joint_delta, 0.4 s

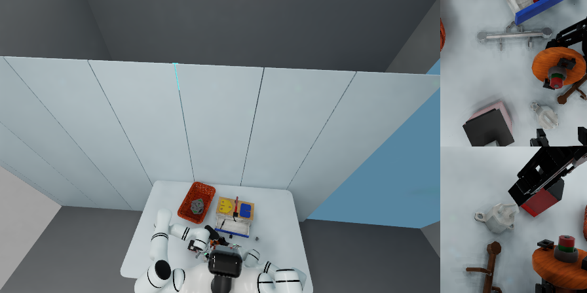R joints 8 110 -147 -92 -166 -30 -229, 249 21 56, 36 57 -74, 84 14 52, 30. L joints -61 -96 157 113 -54 -79 -69, 167 100 101, 0 0 -100, -59 -81 0, 49. Camera -67 14 1340, 68 2 -73, 5 -100 2

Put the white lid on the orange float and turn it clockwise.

R500500500500500500500471 L527473532444537535515501
